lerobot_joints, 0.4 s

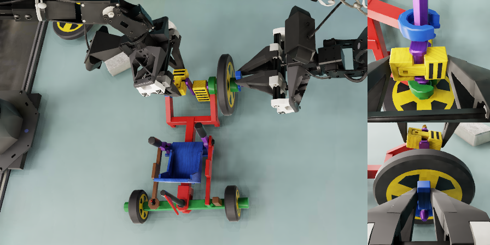R joints -28 10 68 -31 -66 5, 82 -113 91, 0 97 -24, 100 0 1, 11. L joints 16 16 11 -19 50 -155, 83 14 90, -15 -27 -95, 99 0 -16, 51. Camera -244 -205 707, 34 29 -89, 10 -96 -27
{"right_j1.pos": -28.1, "right_j2.pos": 10.2, "right_j3.pos": 68.0, "right_j4.pos": -30.8, "right_j5.pos": -65.9, "right_j6.pos": 4.9, "right_grip.pos": 17, "left_j1.pos": 16.1, "left_j2.pos": 16.5, "left_j3.pos": 10.9, "left_j4.pos": -19.0, "left_j5.pos": 50.4, "left_j6.pos": -154.5, "left_grip.pos": 75}

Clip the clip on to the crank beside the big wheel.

{"right_j1.pos": -28.2, "right_j2.pos": 9.7, "right_j3.pos": 68.1, "right_j4.pos": -31.0, "right_j5.pos": -64.9, "right_j6.pos": 5.9, "right_grip.pos": 0, "left_j1.pos": 16.1, "left_j2.pos": 16.5, "left_j3.pos": 10.9, "left_j4.pos": -19.0, "left_j5.pos": 50.3, "left_j6.pos": -154.5, "left_grip.pos": 58}
